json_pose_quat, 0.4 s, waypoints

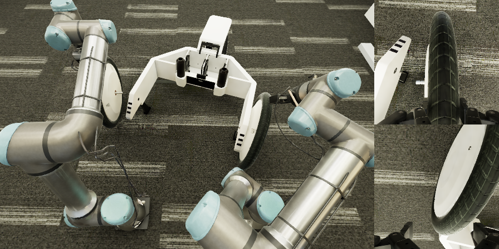R 377 -365 431, 46 3 -89, -3 100 2, 88. L 610 464 387, 0 0 -100, -3 100 0, 46. Camera -104 37 1076, 50 -1 -86, -1 -100 1
{"right": {"position": [0.377, -0.365, 0.431], "rotation": [0.239, -0.011, 0.971, 0.014], "gripper": 0.088}, "left": {"position": [0.610, 0.464, 0.387], "rotation": [0.002, 0.013, -1.000, 0.001], "gripper": 0.046}}

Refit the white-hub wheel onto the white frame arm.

{"left": {"position": [0.613, 0.443, 0.389], "rotation": [0.002, -0.094, -0.996, 0.003], "gripper": 0.005}}
